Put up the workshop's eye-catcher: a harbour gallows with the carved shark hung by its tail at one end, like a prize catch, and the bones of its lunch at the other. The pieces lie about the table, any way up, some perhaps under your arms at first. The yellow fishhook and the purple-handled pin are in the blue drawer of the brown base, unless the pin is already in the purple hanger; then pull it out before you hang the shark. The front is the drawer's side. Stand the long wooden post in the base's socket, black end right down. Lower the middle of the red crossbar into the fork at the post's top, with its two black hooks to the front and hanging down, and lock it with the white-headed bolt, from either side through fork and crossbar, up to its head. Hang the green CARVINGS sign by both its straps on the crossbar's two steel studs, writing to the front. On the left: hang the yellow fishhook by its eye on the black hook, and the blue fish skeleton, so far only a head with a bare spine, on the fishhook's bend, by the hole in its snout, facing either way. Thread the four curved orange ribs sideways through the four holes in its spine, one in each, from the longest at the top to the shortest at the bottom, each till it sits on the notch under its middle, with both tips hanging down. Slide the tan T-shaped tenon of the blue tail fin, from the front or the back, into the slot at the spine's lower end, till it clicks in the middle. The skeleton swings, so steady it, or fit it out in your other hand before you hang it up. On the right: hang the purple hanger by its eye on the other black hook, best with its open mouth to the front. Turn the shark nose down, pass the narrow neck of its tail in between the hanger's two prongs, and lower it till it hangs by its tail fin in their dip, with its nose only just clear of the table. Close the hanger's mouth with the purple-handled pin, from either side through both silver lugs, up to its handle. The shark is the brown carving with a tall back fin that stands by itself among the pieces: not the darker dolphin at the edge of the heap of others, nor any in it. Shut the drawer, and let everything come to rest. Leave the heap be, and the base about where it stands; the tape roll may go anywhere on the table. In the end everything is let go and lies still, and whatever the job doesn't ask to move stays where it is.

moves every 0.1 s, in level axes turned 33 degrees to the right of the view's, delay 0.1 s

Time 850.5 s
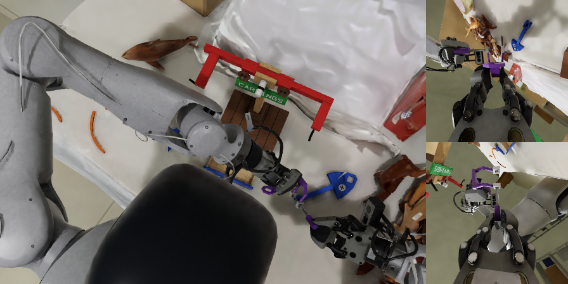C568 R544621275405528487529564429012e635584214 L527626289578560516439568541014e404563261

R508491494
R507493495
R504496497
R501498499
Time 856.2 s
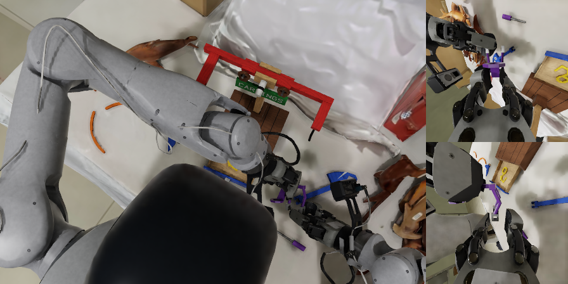C568 R534643279415553504546570555032e632593214 L528633287561579507423562482014e414562267

R487504501
R494501502501501501468
R498500501501501500468
R500500500500500500480
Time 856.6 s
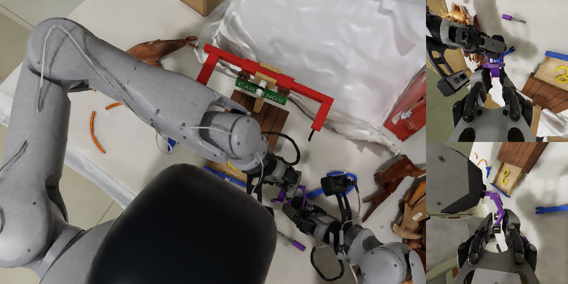C568 R530644279415552504546570555017e631597215 L528633287561579507423562482014e414562267

R500500500500499500488
R500500499500499500488
R500500500500500500488
hold
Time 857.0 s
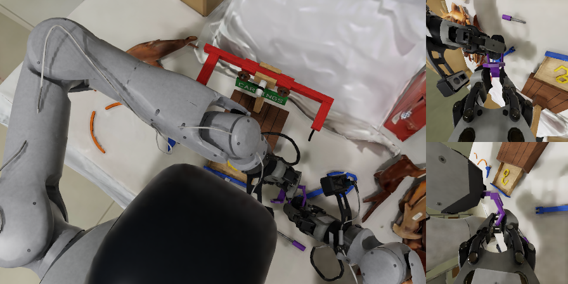C568 R530644279415552504546570555013e631597215 L528633287561579507423562482014e414562267

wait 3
L500500500500500500522
L500500500500500500522
L500500500500500500517
hold
hold
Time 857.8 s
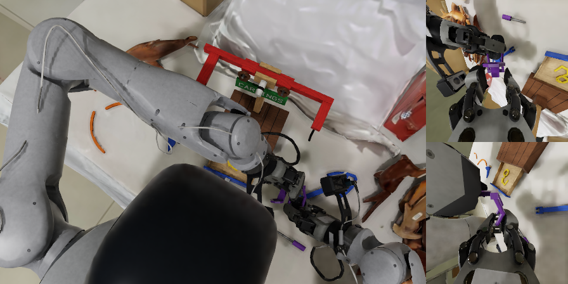C568 R530644279415552504546570555013e631597215 L528633287561579507423562482034e414562267

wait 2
L490486499
L479473498
R496491504491503505490 L477469498
R491483508483507510490 L480473497
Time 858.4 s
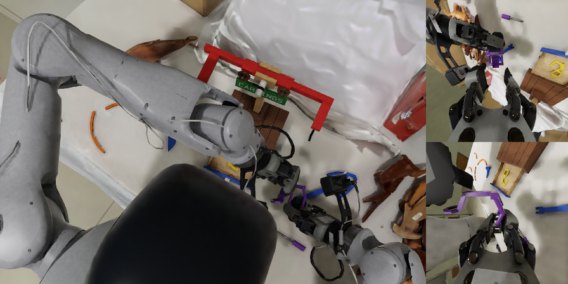C568 R530644279414551503545572552013e630598215 L523627286561579507423562482034e409559264

R487475515478510514490 L472483494498495499500
R485471516474511516490 L463492491496490498500e465492472
R485469518472511517490 L462498490496489498500e466495470
R484468518472511518490 L467498491497490499500
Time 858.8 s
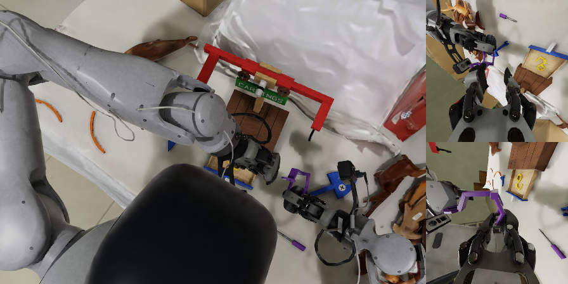C568 R524634284406533502533593516013e627603218 L511620284562578511427562473034e398555256

R486472516476510516490 L482499494498495499500
R488476513479509513490 L494500497
R490482510482507510490 L499501498
R491484508486506509490e491514496 L500501498
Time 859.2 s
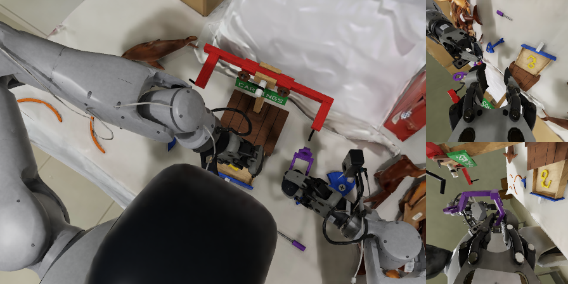C568 R519623290401514507512597479013e623608219 L504620283562577513429563467034e391555249

R495490504493503505490e493511496 L500501498e501494500
R498496500498501502490 L500501498e501494500
L500500497
L501500497
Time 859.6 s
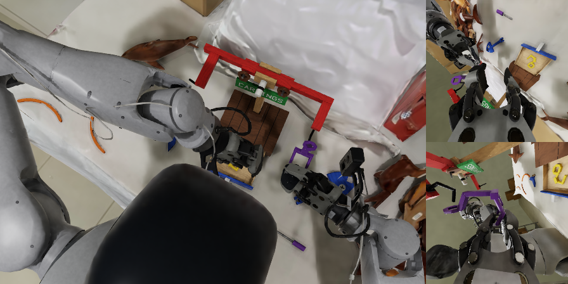C568 R517620292401509511505595469013e621611218 L504620283562577514429563467034e391554249

L501501498
L500501498
L500501498
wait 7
R497500501
R494500501499500501490
